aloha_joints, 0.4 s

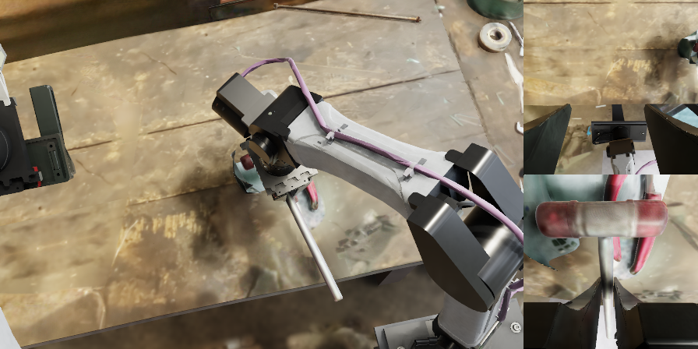R joints 36 105 78 -53 3 23, 269 -22 62, 15 5 -99, 24 -97 -2, 14. L joints 11 85 111 -87 6 10, 273 274 307, 48 -1 -88, -1 -100 1, 87. Camera 3 10 856, 36 0 -93, -18 -98 -7
[0.196, 1.478, 1.929, -1.526, 0.103, 0.177, 1.00, 0.636, 1.837, 1.353, -0.932, 0.045, 0.399, 0.16]

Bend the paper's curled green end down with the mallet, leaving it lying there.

[0.196, 1.478, 1.929, -1.526, 0.103, 0.177, 1.00, 0.755, 1.967, 1.476, -0.973, 0.073, 0.549, 0.00]
